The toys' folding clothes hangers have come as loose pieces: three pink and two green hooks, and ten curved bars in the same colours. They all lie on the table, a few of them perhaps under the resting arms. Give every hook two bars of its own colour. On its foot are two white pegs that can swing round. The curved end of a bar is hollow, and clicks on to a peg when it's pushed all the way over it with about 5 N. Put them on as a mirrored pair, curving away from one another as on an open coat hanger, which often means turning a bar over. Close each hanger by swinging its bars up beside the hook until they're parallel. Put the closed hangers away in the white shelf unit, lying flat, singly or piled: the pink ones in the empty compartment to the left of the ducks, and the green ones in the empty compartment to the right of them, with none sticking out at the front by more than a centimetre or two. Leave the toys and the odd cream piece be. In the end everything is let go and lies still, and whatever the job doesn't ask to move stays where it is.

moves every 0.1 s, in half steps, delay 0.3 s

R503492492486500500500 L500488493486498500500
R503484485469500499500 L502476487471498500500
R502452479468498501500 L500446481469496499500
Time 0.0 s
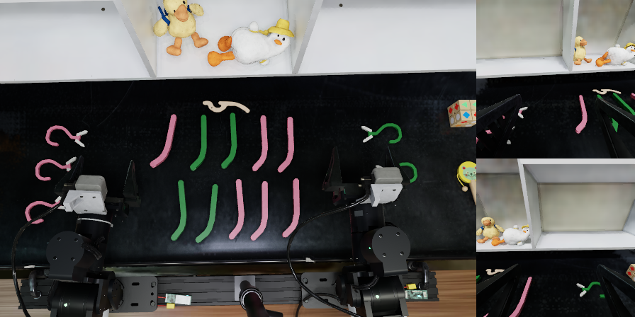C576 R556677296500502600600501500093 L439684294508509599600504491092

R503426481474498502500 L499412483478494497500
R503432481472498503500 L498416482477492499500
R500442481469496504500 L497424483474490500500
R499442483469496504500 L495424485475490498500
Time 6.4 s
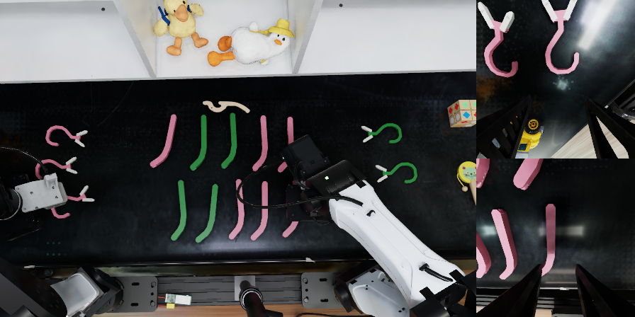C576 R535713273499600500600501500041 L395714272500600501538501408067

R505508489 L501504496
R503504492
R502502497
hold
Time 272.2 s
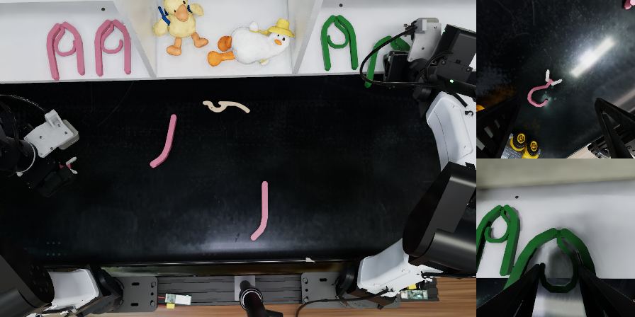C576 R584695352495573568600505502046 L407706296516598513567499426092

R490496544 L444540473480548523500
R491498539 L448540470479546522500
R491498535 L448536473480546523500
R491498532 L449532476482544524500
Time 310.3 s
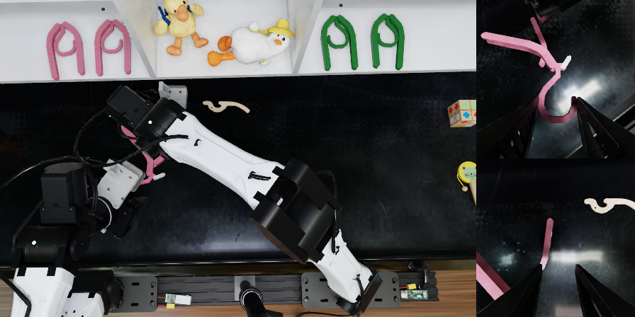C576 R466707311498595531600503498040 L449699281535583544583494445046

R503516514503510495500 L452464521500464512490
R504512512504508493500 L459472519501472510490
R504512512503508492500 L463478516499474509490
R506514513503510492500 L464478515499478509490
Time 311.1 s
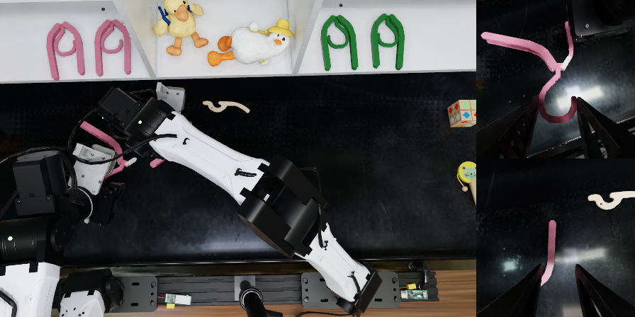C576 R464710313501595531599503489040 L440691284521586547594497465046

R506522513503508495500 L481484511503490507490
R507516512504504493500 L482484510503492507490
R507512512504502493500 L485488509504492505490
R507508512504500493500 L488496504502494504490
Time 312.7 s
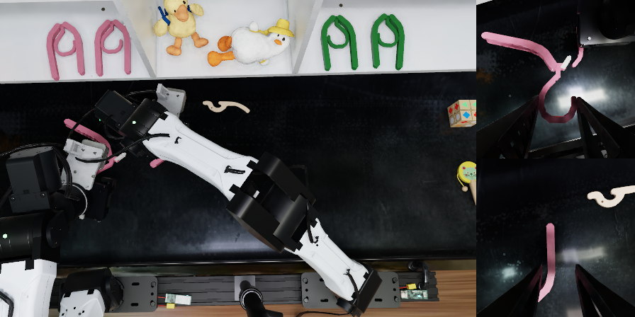C576 R463714314506595532598500482040 L436690285514586549596500472046

R489518509500492500500
R488524511500492500500
R485524512502494501500
R489520509
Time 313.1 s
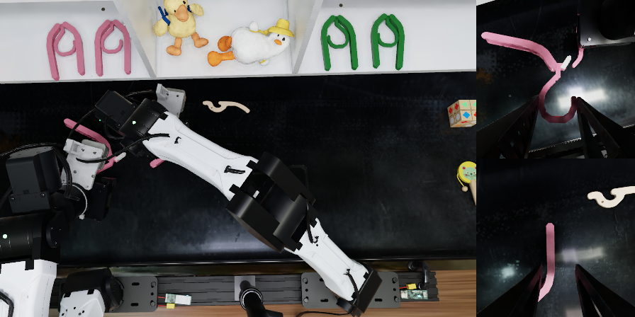C576 R463715314506595532599499484040 L436690286514586549596500472046

R489514509
R490514508
R490514508
R490516508
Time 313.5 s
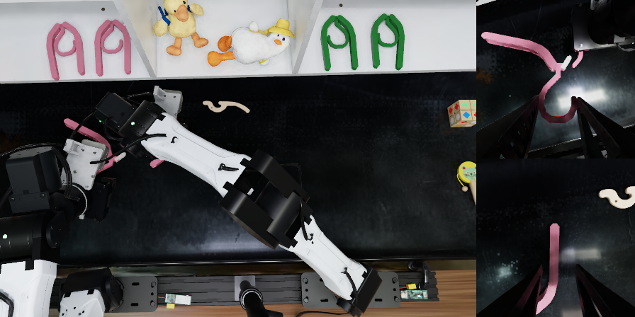C576 R462719315506595532599498487040 L436690286514586549596500472046

R490516508
R492510509
R493504507
R493500507
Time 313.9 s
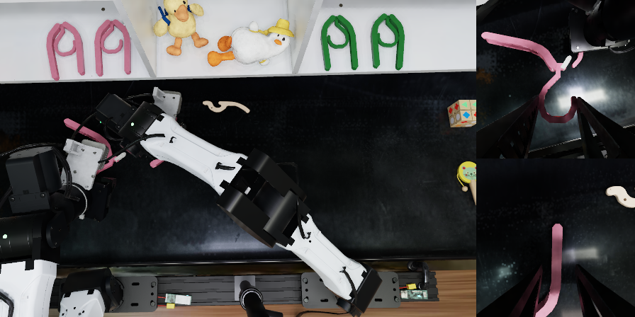C576 R461721315506595532599498487040 L436689286514586549596500472046

R494498506
R494500506
R498500503
hold
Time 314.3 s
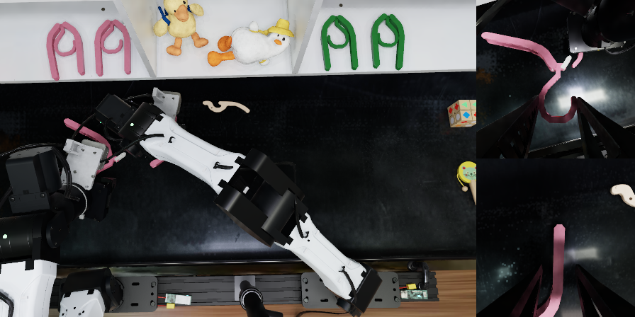C576 R461722316506595532599498487040 L436689286514586549596500472046

hold
hold
hold
R502500501499500502460
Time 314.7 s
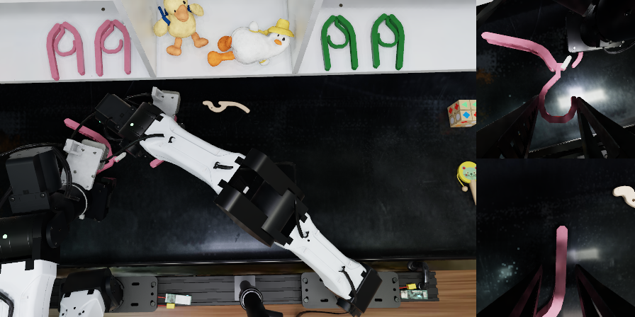C576 R460722316505594533599499487040 L436689286514586549596500472046

R500500500499500502460
R501502498498500499485
R501502496498500499490
R501502496498498499490
R501500496498498499490
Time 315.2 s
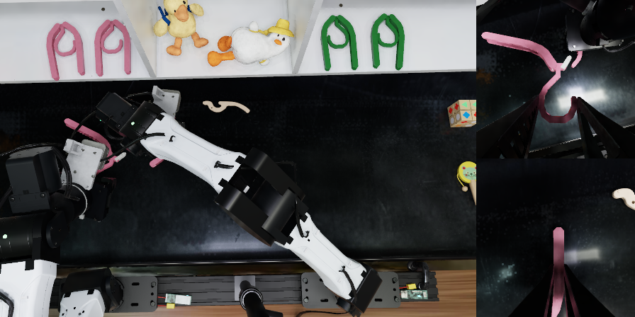C576 R460722317505594533599500487011 L436689286514586549596500472046

R501502496
R501502496
R501476496 L515494488489498488490
R499452497 L530486477480496475490
R504434501513500513490 L541484470473494465490
R509424504527498528490 L546486466471492460490
R535416494533498529490 L547484464471490457490
R547400495536498529490 L549482465471490457490
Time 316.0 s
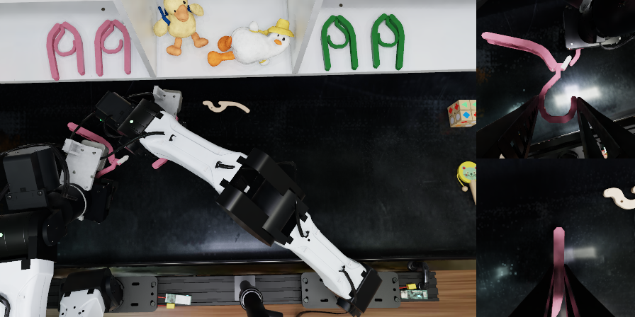C576 R461720316506595532599498487011 L439687283519588544596492473046

R550402497539498528490 L552480467469490456490
R557414494537498527490 L556480470469490456490
R564424494537500524490 L556478472469490456490
R567428493535500523490 L557476475468490455490
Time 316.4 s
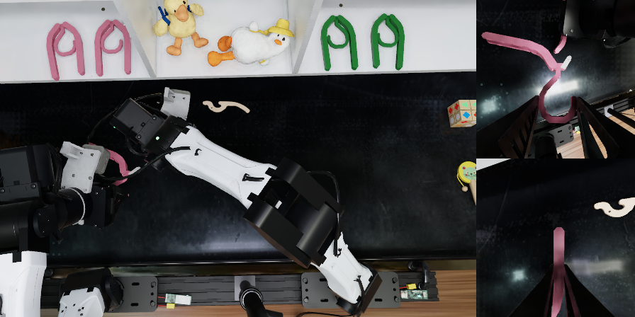C576 R464711315488588547598518490011 L445684277535588532593470480046

R564430494537500524490 L561474480468490455490
R564430494537500524490 L564474482468490455490
R565434492535500523490 L565472485466492454490
R566436491535500523490 L568470487463492454490
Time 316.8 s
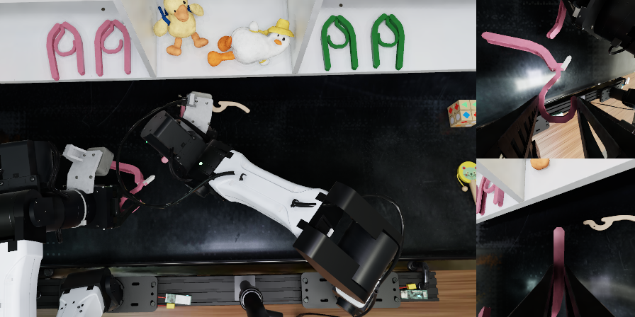C576 R471701315473573562593537497011 L452681273551583521586449492046

R565438488535498523490 L568470495463492454490
R564442487535498523490 L566468498461492453490
R562444486535498523490 L562468505461492453490
R560448482534496525490 L560468511463492454490
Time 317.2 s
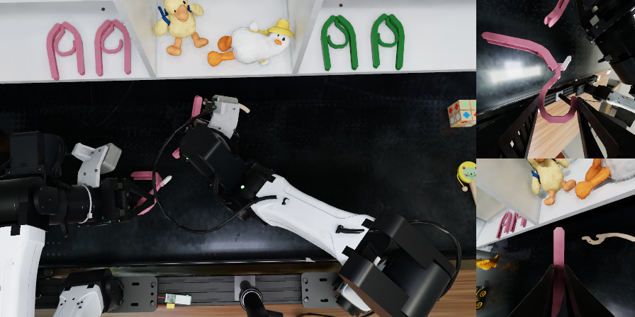C576 R479691314462554575585552506011 L461677273567573513573432504046

R556450480532494524490 L554470512463492454490
R555452479532492524490 L548472507461492453490
R551452476532492524490 L542476506460492452490
R549454473532492524490 L537480503460494452490
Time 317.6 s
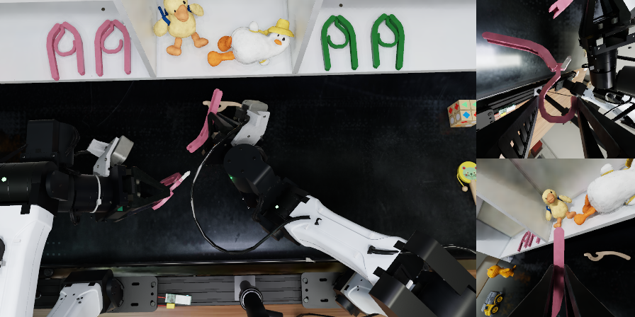C576 R489681314456530585576563518011 L469673275580559506557420519046

R545458472529492521490 L531488496462496456490
R539464473526492519490 L527494492463496461490
R531470475522490517490 L523498491469498467490
R524476475513492509490 L519500489473498475490
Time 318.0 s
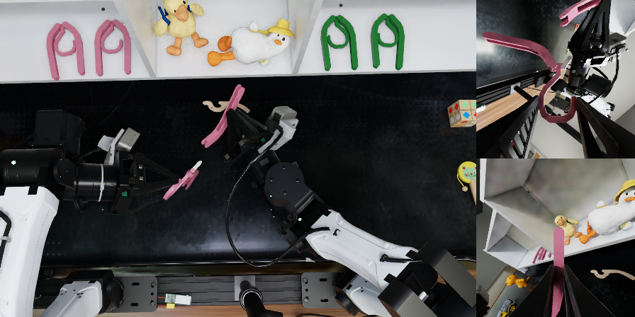C576 R497673312453505588565569531011 L474669278591542503538414533046

R515488477504492501490 L518506488478500483490
R514484476503494499490 L517508485479502488490
R514476478505494503490 L514508483481504492490
R513482480503496502490 L514508483484504492490
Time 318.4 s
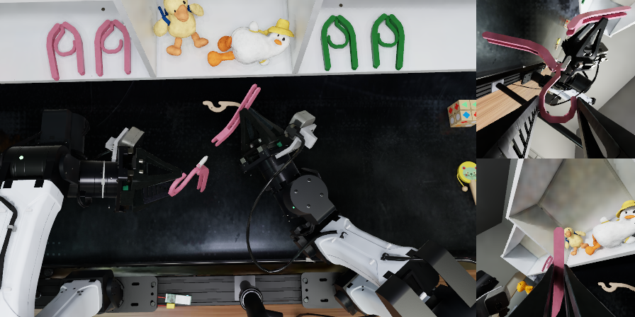C576 R503668310452491587559571540011 L476667280595530503526412541046

R510488478 L515506484486504493490
R505490474 L519506486486502493490
R504492476 L518506483484502495490
R505496482 L513508477482502495490
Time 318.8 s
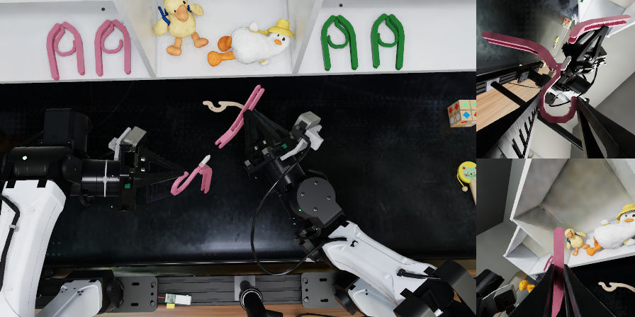C576 R504665309451491587558571541011 L477666280596528503524413543046

R502500482 L510512478482504495490
R501502484 L509516479483504496490
R501502484 L509514479486504496490
R501502484 L509514479486504496490
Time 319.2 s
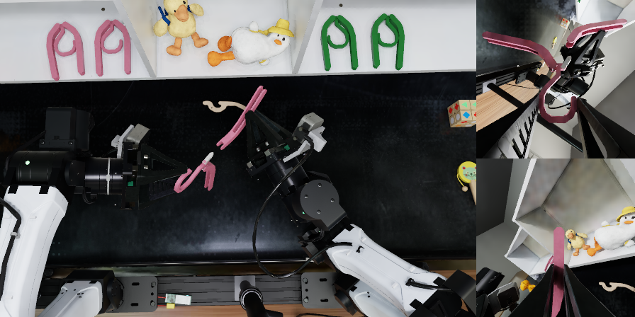C576 R505663308451490587558571541011 L478665281596527503523413543046

R500498488 L505512484489502498490
R500496493 L504506491494502498490
L502502494
hold
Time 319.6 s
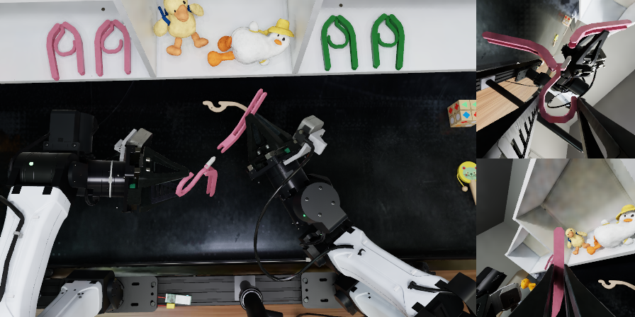C576 R505664307450490586558571541011 L479667279596526501523414546046

hold
hold
hold
R499498494500498500490
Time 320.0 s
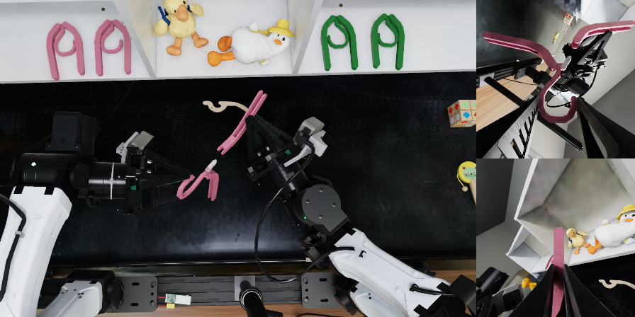C576 R505664306450490586557571542011 L479667278597526500522415548046

R497496491497494501490
R493496488496492499490
R492496487494492501490
R489496491496494502490
R492494495498494503490
R494498498
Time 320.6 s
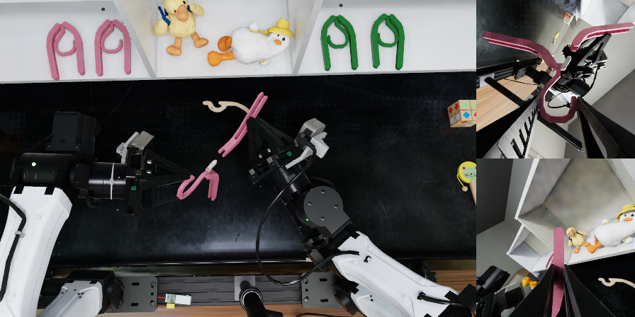C576 R505663305449491585558570542011 L479667278597526500522415547046

R494498501
R494498501
R494498501
R496498502
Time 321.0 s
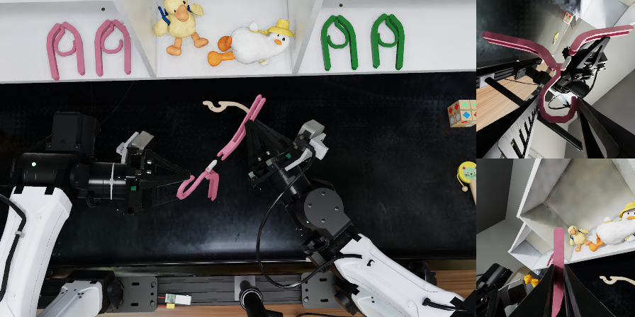C576 R505663304447492585557570542011 L479667278597526500522415547046

R496496502
R498496503
R501496503
R501496503
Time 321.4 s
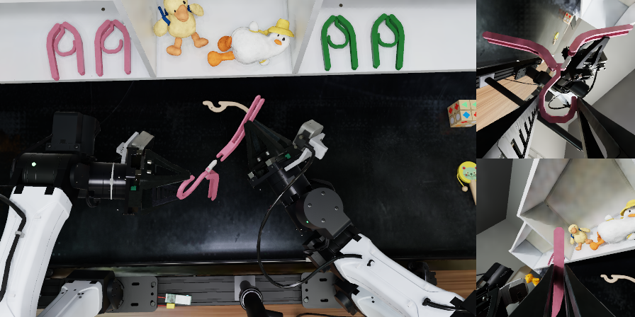C576 R504663303446492584556571542011 L479667278597526500522415547046

R501496503
R501494503
R501494503
R498492503
R498490503
R499492502
R500496500
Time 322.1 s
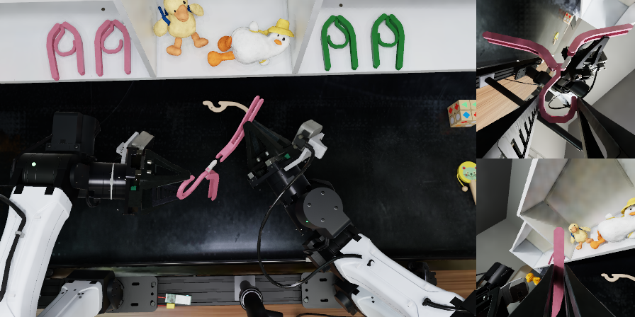C576 R504663303446492584555572542011 L479667278597526500522415547046

R502496501
R502494501
R502494501
R500496500
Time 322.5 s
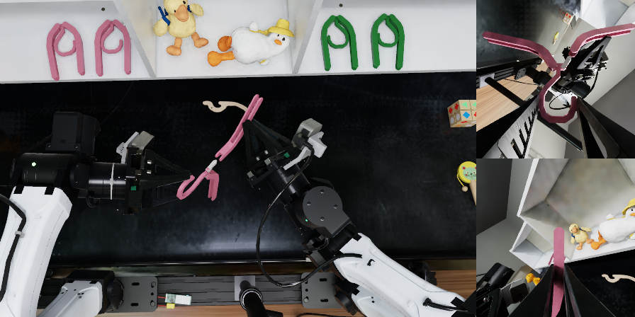C576 R503663304446493584555572542011 L479667278597526500522415547046

R502496501
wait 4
R499492497510498492490
R496484495517498485490
R494486494516498487490
R496488495511498491490
R497492498506498494490
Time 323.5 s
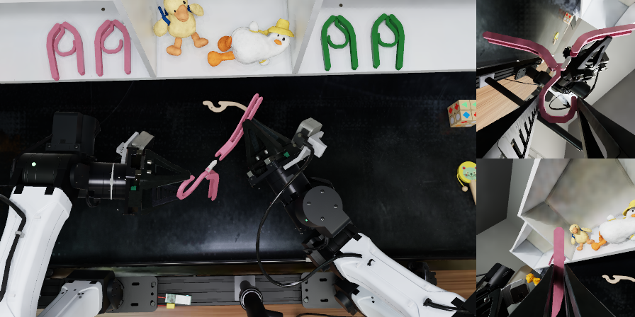C576 R503662304446492584556571543011 L479667278597526500522415547046

R497494498505498496490
R495498497504496498490
R497502498
R497502498
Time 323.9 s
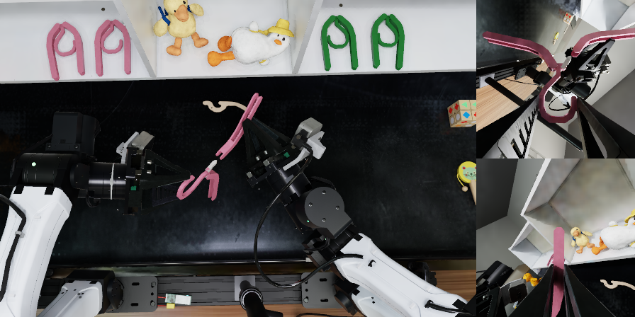C576 R503661303446490583559566546011 L479667278597526500523415547046

R497504498
R500506500
R500506500
R500508500
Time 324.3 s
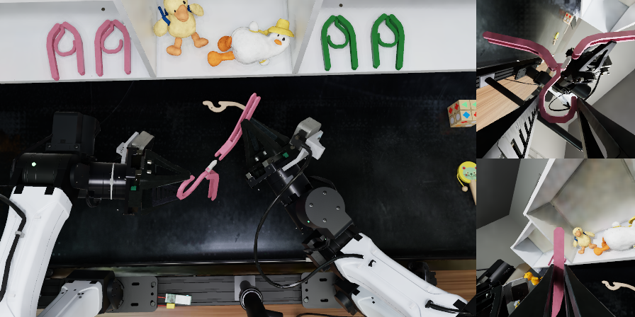C576 R503660303444489582558565548011 L479667278597526500523415547046

R502508501
R502506501
R502506501
R503506499
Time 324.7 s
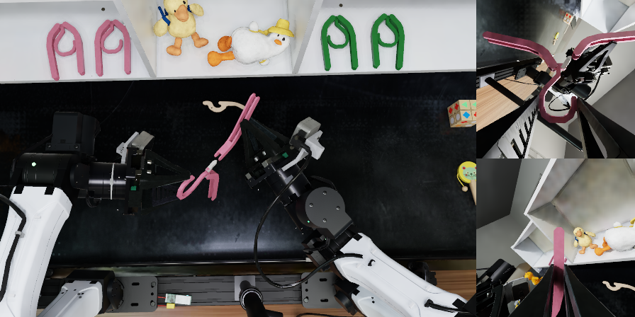C576 R502660303444489582558565549011 L479667278597526500523415547046

R503504499
R503504499
R501504498
R503506499
R503508499
R503508499
R500510500
R500510500
R500510500
R501508498
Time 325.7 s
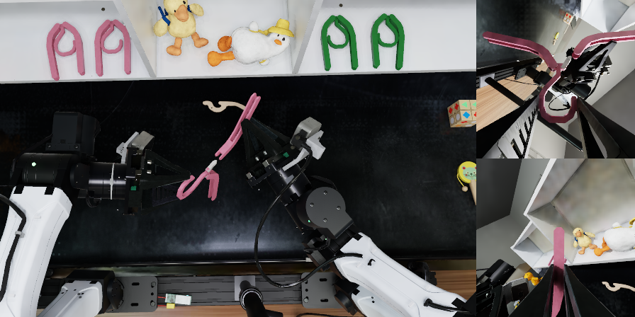C576 R503660303444488582558565549011 L479667278597526500523415547046

R501508498
R500506500
hold
hold
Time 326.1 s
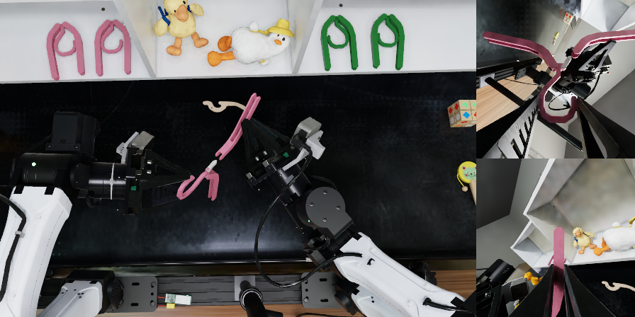C576 R503660303444489582558565549011 L479667278597526500523415547046

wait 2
R493500493498498499490
R484500487498494499490
R478498483498492499490
R472494477500490500490
R460494462503480499490 L501494503502500497490
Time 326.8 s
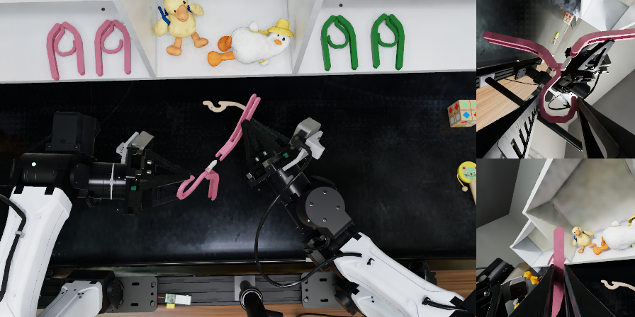C576 R503661303444489582559565549011 L479667278597526500523415547046

R449494450503470499490 L501490506506500494490
R432494432503458499490 L502482508507500493490
R430496428504454498490 L502476511511502491490
R437498435501458498490 L501474513512502489490
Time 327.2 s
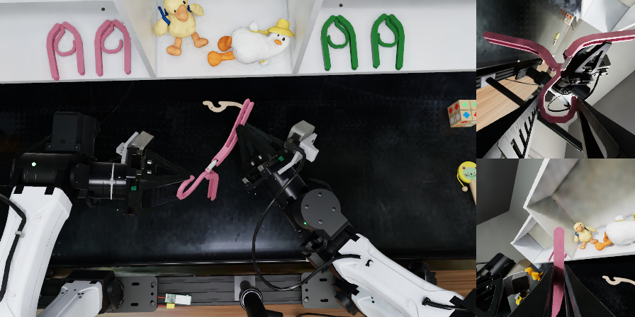C576 R500662301440491580558564550011 L479667278596526500523415548046

R439498436501460498490 L503474514514502490490
R441496440500460500490 L503472514517500489490
R453492452502468501490 L501474513514500490490
R463492461502476501490 L502478508512500493490
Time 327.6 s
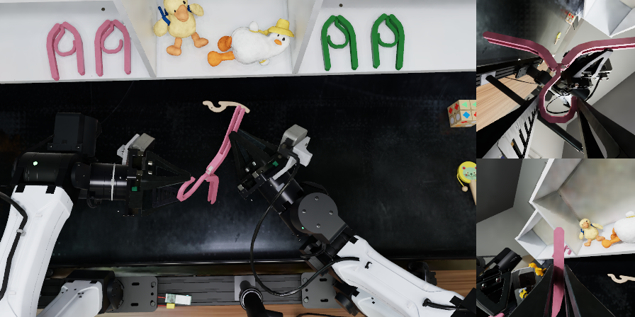C576 R498662298437491577557563553011 L479668278596527499523416550046

R469490467502480501490 L500480507512500493490
R469490467502480501490 L500480507512500493490
R474490474502484501490 L500482507511500495490
R478490479502488501490 L499486504508500496490
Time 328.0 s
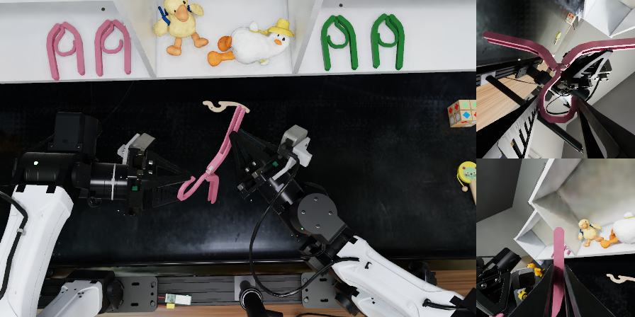C576 R498662299438491578558562553011 L479668278596527499523417550046

R483490482503492502490 L499486504508500496490
R487488487503496502490 L499488504508500496490
R492488490503498502490 L499490502507500497490
R496488495503500502490 L499492502507500497490
R496488495503502502490 L499492502506500499490
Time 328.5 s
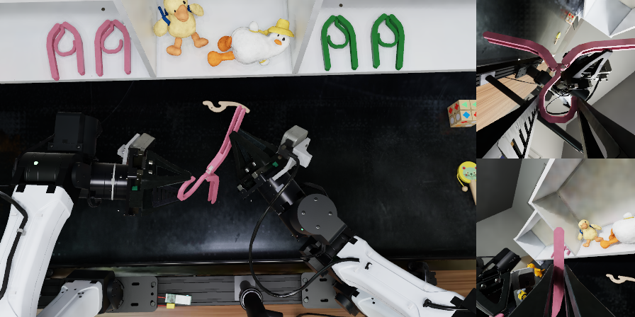C576 R498662298439491578558562553011 L479668278596526499523417550046

R496488495 L499492502506500499490
R496488495 L499492502507500497490
R493488496 L498492503507500497490
R493488496 L499492502507500497490
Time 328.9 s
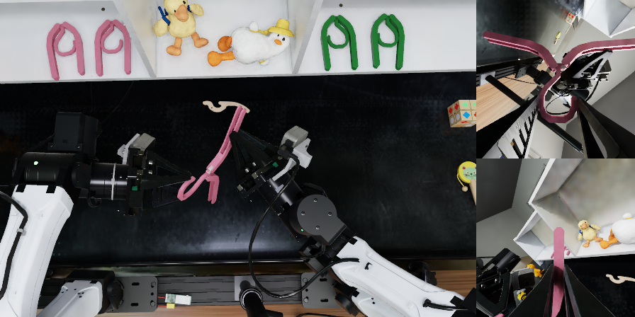C576 R498662298439491579558562552011 L479668278596526499523417550046

R494488494 L501492503507500497490
R495490497 L501492503
R495490497 L500492500
R495490497 L500492500
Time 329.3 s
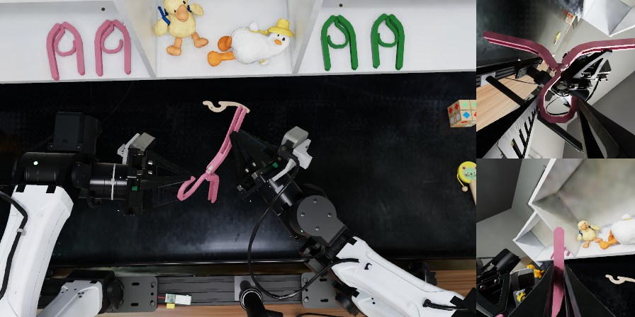C576 R498662298440491579559562552011 L479668278596526499523416549046

R495492497 L500494500
R495492497 L500494500
R495494497 L500494500
R495494497 L502494501
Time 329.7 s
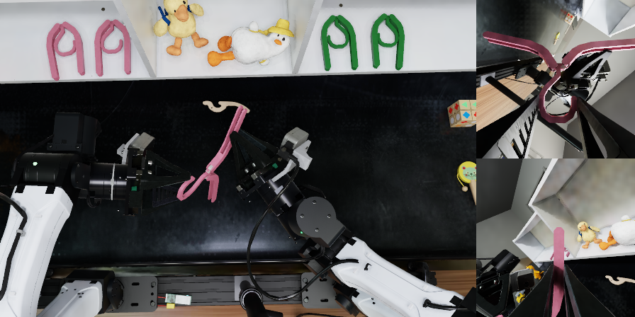C576 R498662298441490580559562552011 L479668278597526500523416549046

R495494497 L502496501
R494494498 L500496500
R496494499 L499496502
R496496499 L502496501
R496496499 L502496501
R496496499
R496496499
R497496498
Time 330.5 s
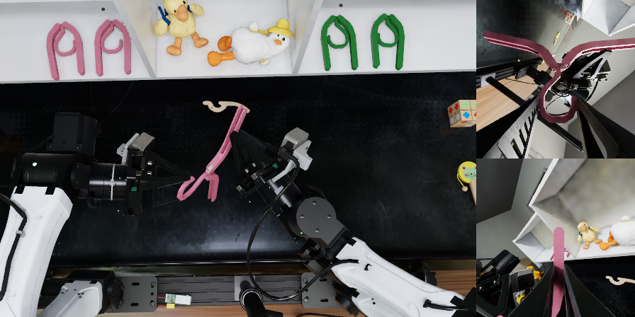C576 R498661298441490580559562552011 L479668278597526500523415548046

R497498498
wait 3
R499498502499496502490
R501498506499494504490
R501498506499494504490
R502500504
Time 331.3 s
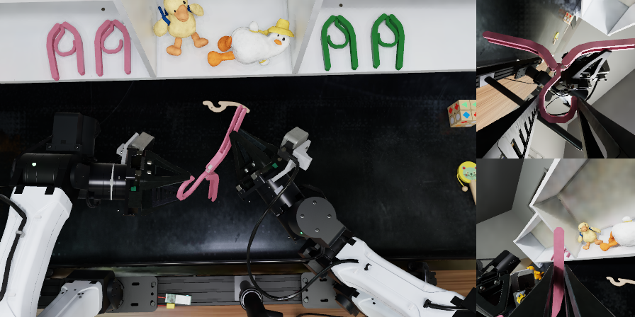C576 R498661298440489580559562552011 L479667278597525500522415548046

R501504503
R501504503
R480510482494484501490 L499496504503500499490
R461514460493470500490 L500488507507500497490
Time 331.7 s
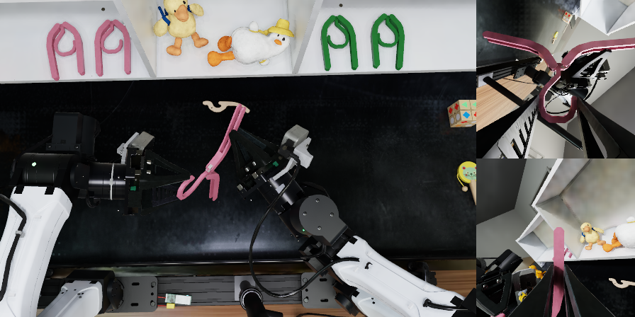C576 R498660298438488578557562554011 L479667278597524500521415548046

R443518441493456500490 L502482511511500495490
R426520423491444499490 L503476514513502492490
R426520423491444499490 L501476513513502492490
R435522428491448499490 L501476513513502492490
R436522429491450499490 L501478513513502492490
